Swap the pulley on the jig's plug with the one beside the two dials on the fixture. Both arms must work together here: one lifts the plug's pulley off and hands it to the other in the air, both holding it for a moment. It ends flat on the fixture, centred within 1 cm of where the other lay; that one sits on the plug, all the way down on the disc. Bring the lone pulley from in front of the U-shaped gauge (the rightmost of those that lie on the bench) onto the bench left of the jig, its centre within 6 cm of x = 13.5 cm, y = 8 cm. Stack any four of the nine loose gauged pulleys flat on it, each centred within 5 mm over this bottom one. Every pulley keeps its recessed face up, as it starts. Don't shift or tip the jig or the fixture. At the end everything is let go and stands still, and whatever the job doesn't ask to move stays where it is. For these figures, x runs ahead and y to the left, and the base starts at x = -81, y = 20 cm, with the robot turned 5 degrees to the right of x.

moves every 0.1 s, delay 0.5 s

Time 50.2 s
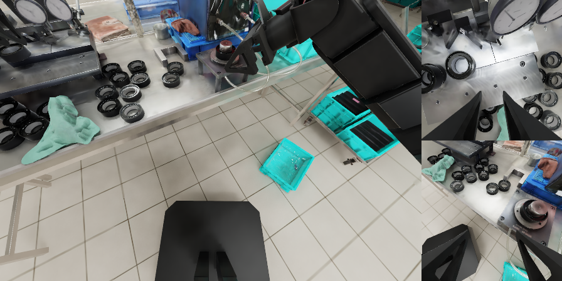C561 R516549336433567532543500590085e615543288 L376547346492591540598500519037e373504249

L542508514501504501539
L531506509500504501520
L528507507500503500508
L529507510
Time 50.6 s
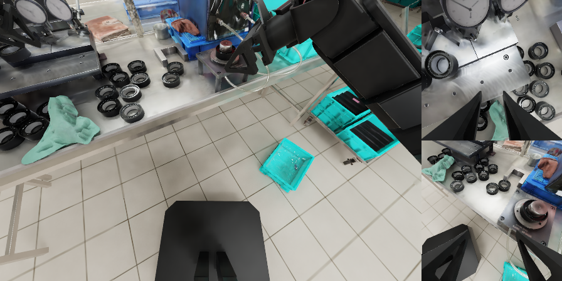C561 R516549336433567532543500590085e615543288 L385547346496591542599500510044e373504249

L539510513500502501500
L533507510500504501500
L530507509500503501500
L528508511501500500500
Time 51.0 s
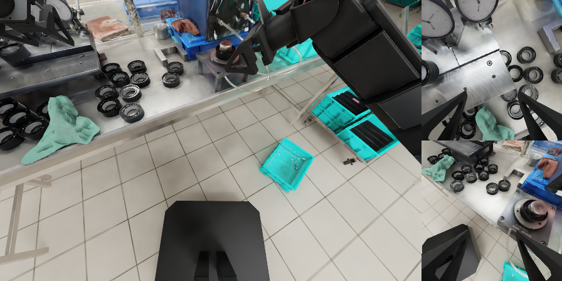C561 R516549336433567532543500590085e615543288 L397548350496589545600500509089e375504256

L538510514501502500500
L530507508e510509519
L529506507e510509518
L530507511501500500500
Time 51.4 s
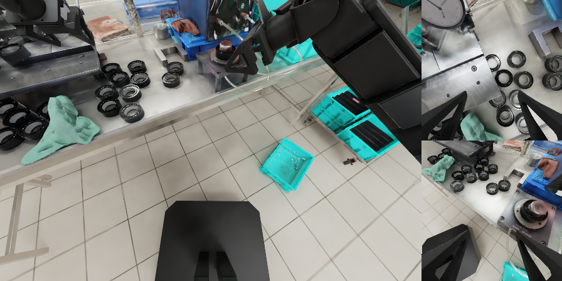C561 R516549336433567532543500590085e615543288 L407550355496589545600500510089e379504264

L538508515502501500500
L528505511
L524505509
L524505513501498501500
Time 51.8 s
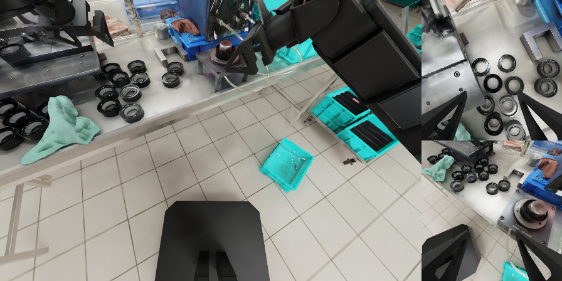C561 R516549336433567532543500590085e615543288 L418553360495589546599500510089e384506272

L533508517502499501500
L527507511
L521506509
L522504512
